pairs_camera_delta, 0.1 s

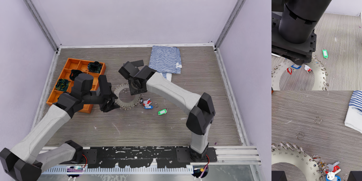R 9 11 897, -8 1 100, 97 -21 8, 27. L -90 57 814, 85 4 52, 26 84 -47, 44. Camera 946, -3 -49 -87

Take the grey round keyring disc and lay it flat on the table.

R: position x=+2 y=+2 z=+0 rotation rx=-0.3 ry=+0.3 rz=-0.2 grip=-27 | L: position x=-1 y=+6 z=+12 rotation rx=-1.7 ry=-1.6 rz=-0.2
